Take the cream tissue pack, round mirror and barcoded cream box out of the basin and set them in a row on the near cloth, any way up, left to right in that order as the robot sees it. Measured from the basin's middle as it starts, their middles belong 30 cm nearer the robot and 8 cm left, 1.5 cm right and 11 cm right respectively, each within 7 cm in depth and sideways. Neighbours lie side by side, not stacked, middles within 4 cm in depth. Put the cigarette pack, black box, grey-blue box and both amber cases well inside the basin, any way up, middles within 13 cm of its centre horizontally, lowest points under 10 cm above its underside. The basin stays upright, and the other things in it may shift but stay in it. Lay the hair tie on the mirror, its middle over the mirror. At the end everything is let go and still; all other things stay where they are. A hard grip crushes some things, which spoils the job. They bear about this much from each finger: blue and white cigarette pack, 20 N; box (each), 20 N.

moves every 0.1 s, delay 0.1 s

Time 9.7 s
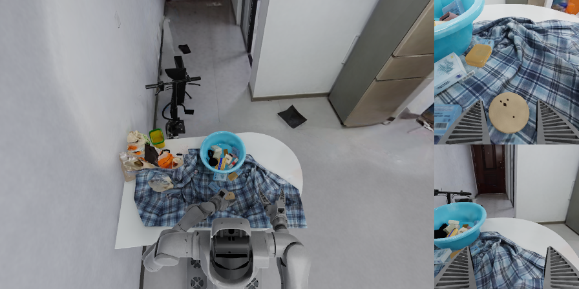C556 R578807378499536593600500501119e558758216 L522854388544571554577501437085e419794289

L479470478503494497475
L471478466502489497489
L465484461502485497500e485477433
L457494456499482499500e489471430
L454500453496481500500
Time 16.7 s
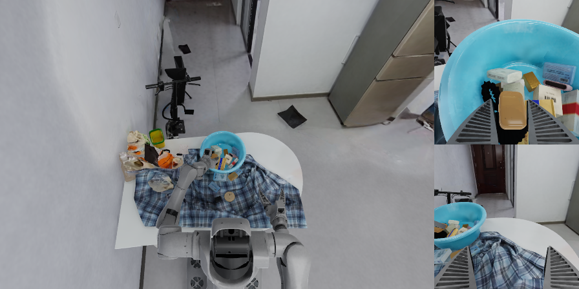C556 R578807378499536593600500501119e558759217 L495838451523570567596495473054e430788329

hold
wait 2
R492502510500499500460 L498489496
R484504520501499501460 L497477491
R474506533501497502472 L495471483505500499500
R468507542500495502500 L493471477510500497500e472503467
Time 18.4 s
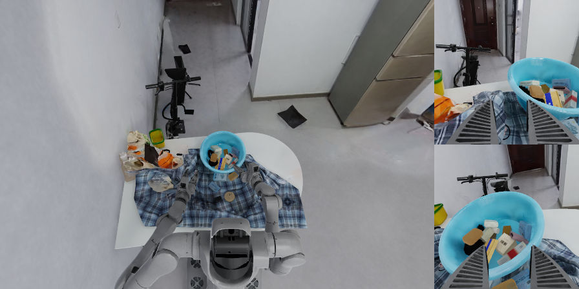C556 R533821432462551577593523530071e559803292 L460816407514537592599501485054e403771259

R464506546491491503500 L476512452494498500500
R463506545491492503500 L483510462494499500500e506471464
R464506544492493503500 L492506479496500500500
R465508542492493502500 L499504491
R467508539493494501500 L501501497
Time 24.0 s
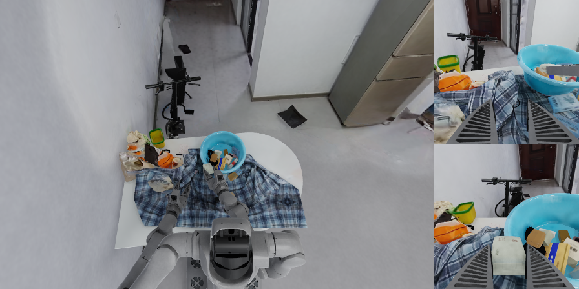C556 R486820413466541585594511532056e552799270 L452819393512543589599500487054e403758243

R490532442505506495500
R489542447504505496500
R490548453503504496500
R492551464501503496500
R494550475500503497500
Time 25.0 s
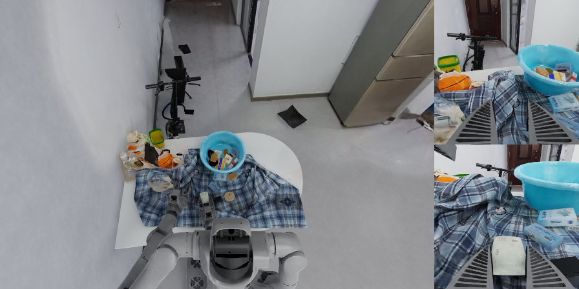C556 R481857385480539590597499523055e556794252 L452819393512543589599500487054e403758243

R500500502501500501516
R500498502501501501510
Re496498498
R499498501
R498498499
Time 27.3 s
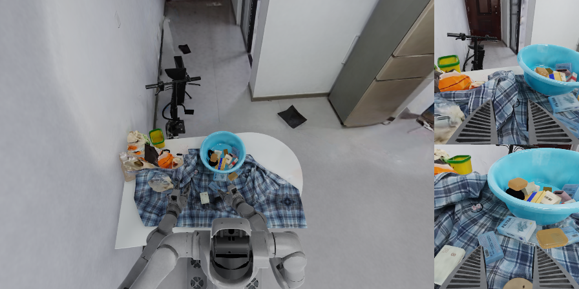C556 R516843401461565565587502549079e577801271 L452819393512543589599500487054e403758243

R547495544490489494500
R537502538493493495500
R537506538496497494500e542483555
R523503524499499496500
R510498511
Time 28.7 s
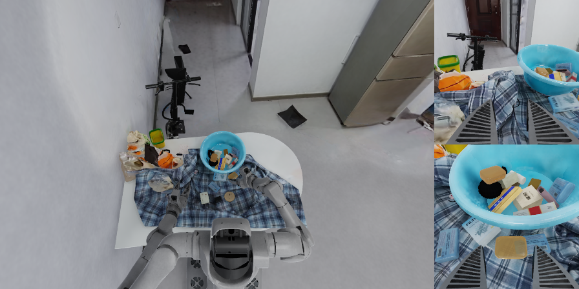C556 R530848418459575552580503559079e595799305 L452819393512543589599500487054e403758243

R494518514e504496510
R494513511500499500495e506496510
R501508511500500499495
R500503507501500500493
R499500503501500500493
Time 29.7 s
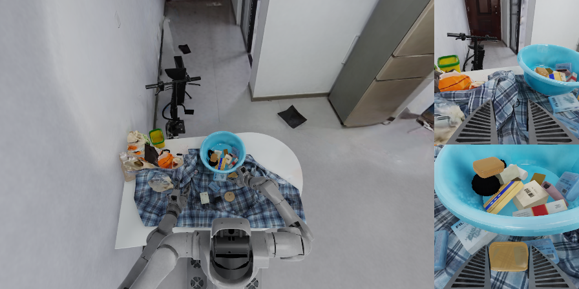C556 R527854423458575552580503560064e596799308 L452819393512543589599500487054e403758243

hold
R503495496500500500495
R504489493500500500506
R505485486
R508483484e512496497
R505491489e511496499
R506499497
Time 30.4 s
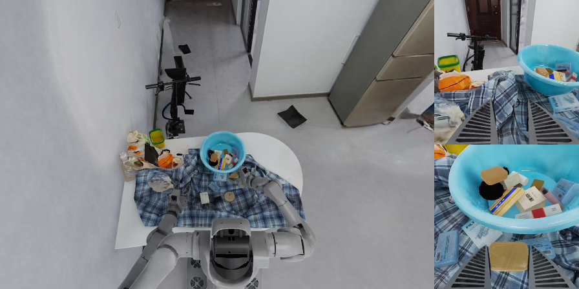C556 R529847418458574552580503560064e598798306 L452819393512543589599500487054e403758243

R503501499
R502501499
R501501499
R501501499
hold
hold
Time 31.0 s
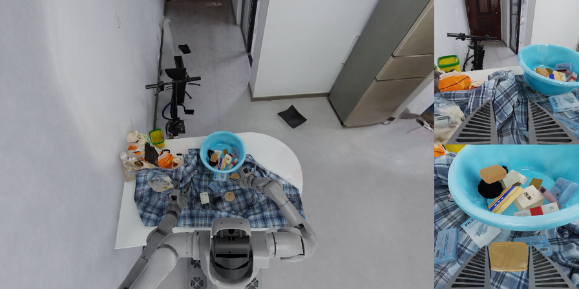C556 R530847418458574552580503560064e601797304 L452819393512543589599500487054e403758243

hold
R504489493502500501500
R508477486504500503500
R510467480507500505500
R508458478509500507500
R500456497508499507500e525488483
R494457518508498506500e518489509
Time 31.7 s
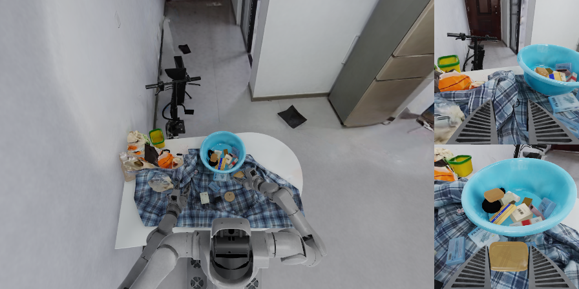C556 R533829412452564560580504560064e606796297 L452819393512543589599500487054e403758243

R495468548508500503500
R487484560506500503500
R484493565505500502500
R483496564504500501500
R483500562502501500500
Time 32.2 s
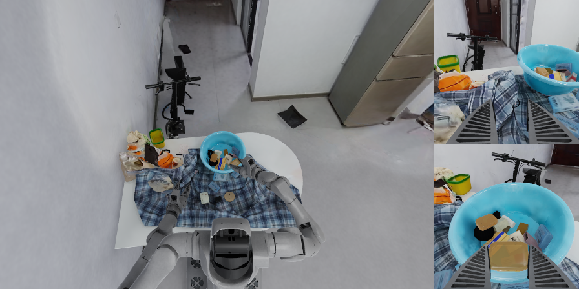C556 R528825438450558565580501560064e604793313 L452819393512543589599500487054e403758243

R482502562500501499500
R482505557498500497500
R483504554497500497500
R484507548496500496500
R485511544495499495500
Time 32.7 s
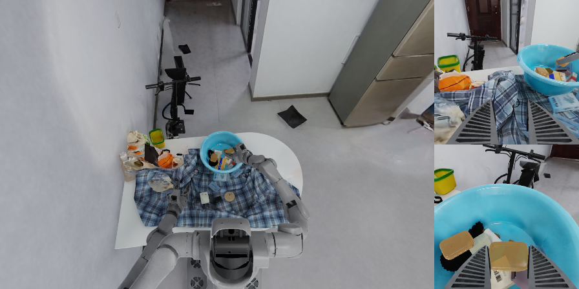C556 R521833463455565561580500559064e590787336 L452819393512543589599500487054e403758243

R486514536495499496500
R489513532496500496500
R491511519
R493507509
R496505503501499501514
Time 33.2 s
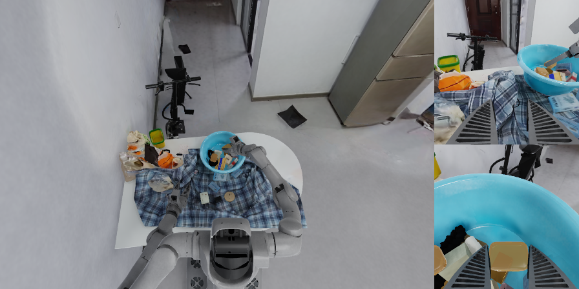C556 R518841474459572556580499559064e579778349 L452819393512543589599500487054e403758243

R497502501500499501514
R498501500500499500510
R498499500
R497498501
R498499501
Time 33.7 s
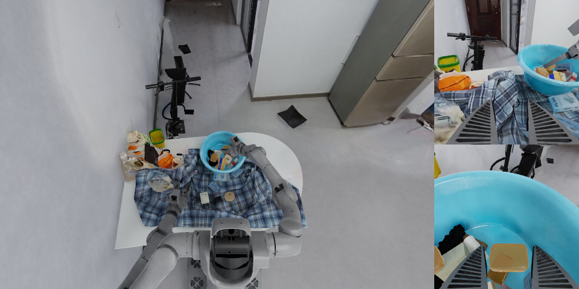C556 R517842474458572556580500560077e579778349 L452819393512543589599500487054e403758243

R498499501
hold
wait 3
R503488496 L509501508501500500500
R506477492 L518501516502501500500
R514473485502502501500 L528499530504502502509
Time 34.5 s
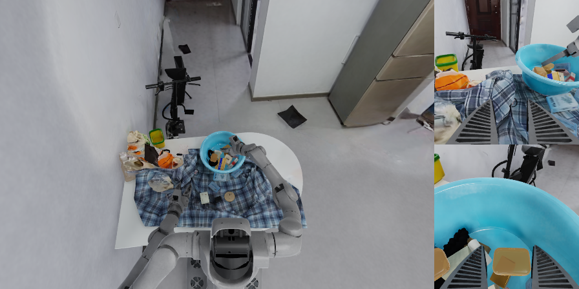C556 R516836474457571556579500561077e581780347 L456821395513543589599499486054e403763249

R518473479504504502500 L536499538505503503509
R522480471504504502500 L539495546503504504506
R524486466504504502500 L540495549501504505500
R527491461504505502500 L541494550498504506500
R527494457504505502500 L540493551496504507500e529543577
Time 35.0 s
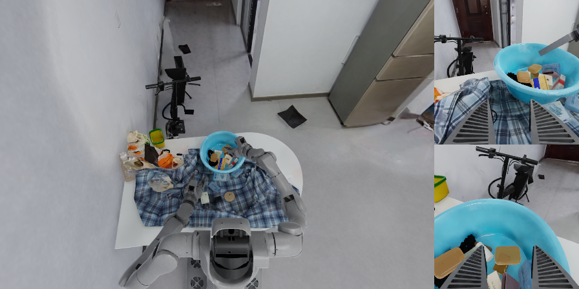C556 R526820462458561567584498555077e592787333 L478825412516546587598505479063e408782275

R529499453505506502500 L539491550495504507500
R530501450505507502500 L539492548494504505500
R531503445505508503500e525516427 L538494546492504505500
R532503443505508503500e524510420 L538496543491504506500
R535506441505509502500 L542498544489504506500
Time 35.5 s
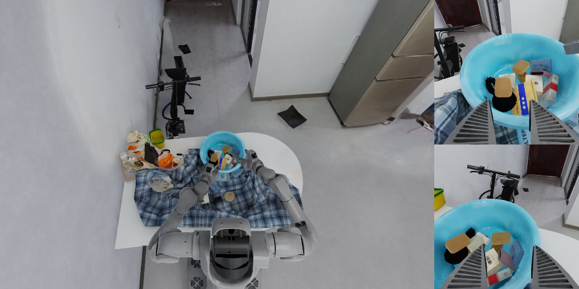C556 R542814440464550579590497543077e601795302 L498828432517561577595512470063e427792314

R534509439504509502500 L545501545486504506500
R534512438503509502500 L540502547486504507500
R534512438502509502500 L531502551487502507500
R534513437500508502500 L525505538491501504500
R534514438499508502500 L519508526494501502500
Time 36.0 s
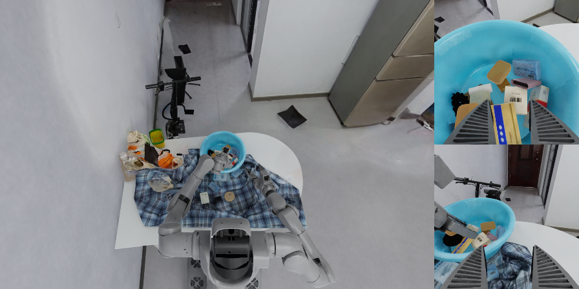C556 R561814413476541588596497527077e606789261 L518834450514580558591512460063e444777349

R531515439497507501500 L507505515e504475519
R531515441496506501500 L500497508e496485510
R525512453496503501500 L495495506
R519510463496502501500 L496498504
R510506480e491483481 L499499502
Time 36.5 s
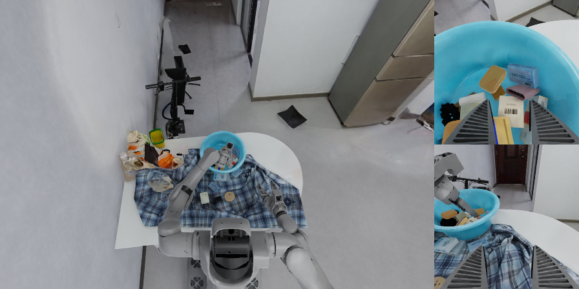C556 R575818390483544588598499519077e603772233 L520836453514582556591512460063e447768356

R504504492 L499499502
R502501498 L500499502e497496502
R501501498
R501501499 L497499502
hold
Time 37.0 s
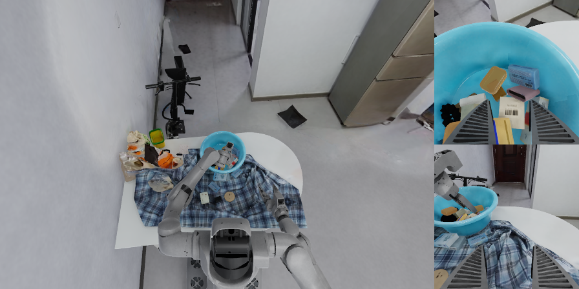C556 R575819388483544588598500519077e602768229 L520836454514582556591512460063e446767357

hold
hold
hold
hold
hold
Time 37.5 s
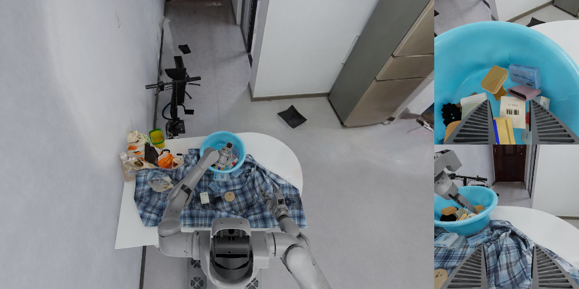C556 R576819388483544588598500519077e602768229 L520836453513582556591512460063e447766358

hold
L502511503497501502500
L503523505493502503500
L501526508491501503500
L500525510490500503500
L500518509494499502495e521465516
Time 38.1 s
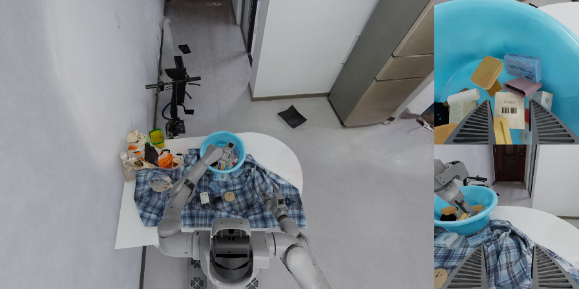C556 R576819388483544588598499519077e602768229 L521848454511589544589511456063e452758362

L501509508498499501495
L499503507500499500495
L499500503500500500495
L499500501500500500495
L498500501500500500495
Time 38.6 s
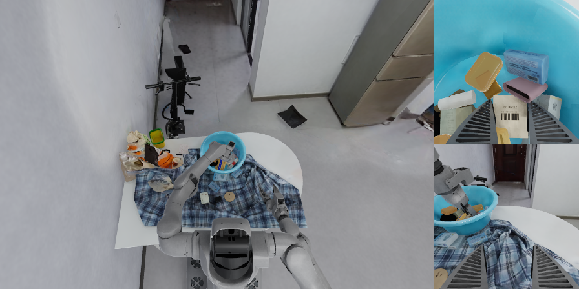C556 R576819388483544588598499519077e602768229 L522850456511590543589510456053e457751366

L498501501500500500495
hold
hold
hold
hold
L499495499501500500495
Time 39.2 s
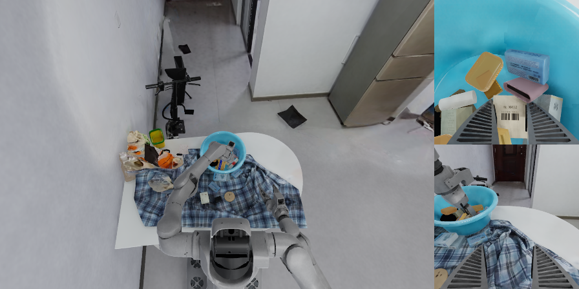C556 R576819388483544588598499519077e602768229 L521851457511590543589510456050e456752365

L500490498501500500495
L502483493505500499495
L502476491509500498508
L500479488510501497500e466526484
L500481488510501497500e469519485
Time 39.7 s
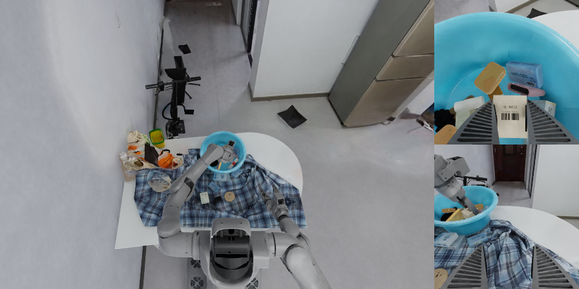C556 R576819388483544588598499519077e602768229 L522840455513584553590513458049e449758362

L497488495506500498500
L500498496
L501501498
L502501498
L502501498
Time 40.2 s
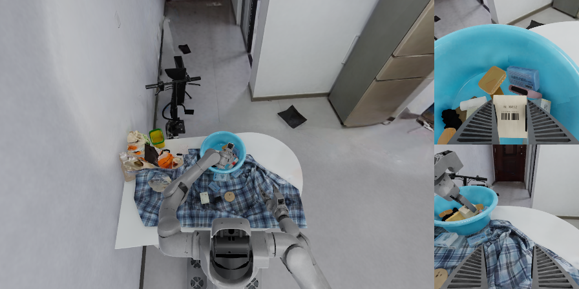C556 R576819388483544588598499519077e602768229 L521836455514580558590515459049e443762359

L501500498
L501500498
hold
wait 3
L500491497502500500500
L500482495505500499500
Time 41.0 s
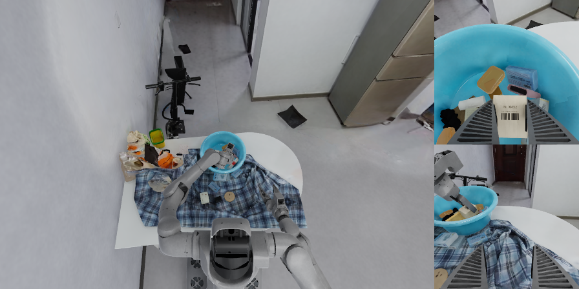C556 R576819388483544588598499519077e602768229 L521835454514580559590514459049e441763358

L501480493506501498500
L501481491507501497500
L502477488509500497500
L502475485509500496500e490528476
L508473471511501494500e505554456
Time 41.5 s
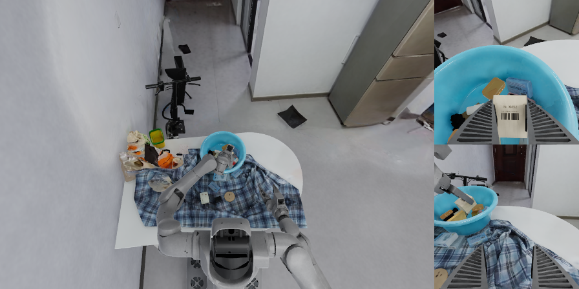C556 R576819388483544588598499519077e602768229 L521821450518569570591515461049e436772349

L515475454512503494500e507558445
L524491437509504492500
L524499435507504492500
L521510437505503493500
L519517440503502493500e492525446
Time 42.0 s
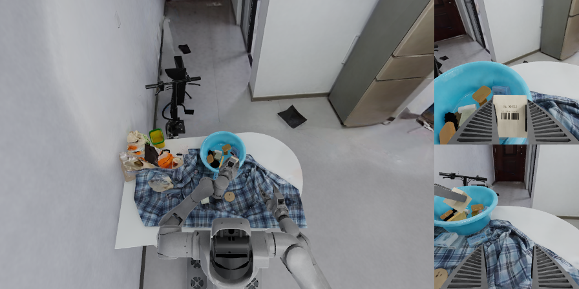C556 R576819388483544588598499519077e602768229 L531814424529552580591511459049e435791326

L518527442499503495500e500524445
L521535441495503496500
L520539445492502498500
L517541451490502500500
L514544459488501502500e527515464
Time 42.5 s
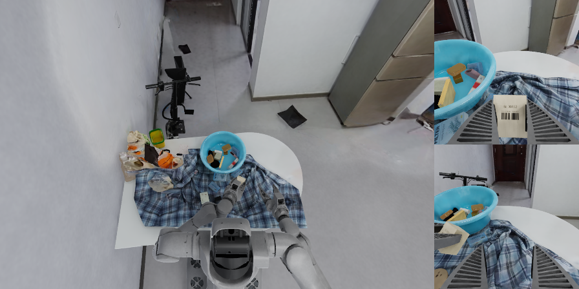C556 R576819388483544588598499519077e602768229 L540830397536557574589503455049e436800306

L513549463486501504500e538516464
L513545469486501504500
L508536482490501503500
L503525493495500502500
L501519497e503501494
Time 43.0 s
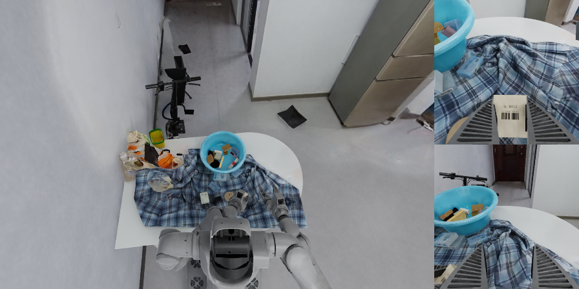C556 R576819388483544588598499519077e602768229 L544849386532571562589500454049e446804297

L501509500500500500516e504501492
L501504499499500500516
L500501500500500500510
hold
hold
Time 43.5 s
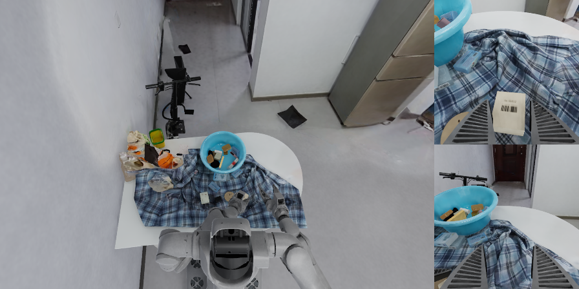C556 R576819388483544588598499519077e602768229 L544851386532571562589500453064e447804295

hold
hold
L498490496
L495480492
L483482492500504499500
L472489493501508499500
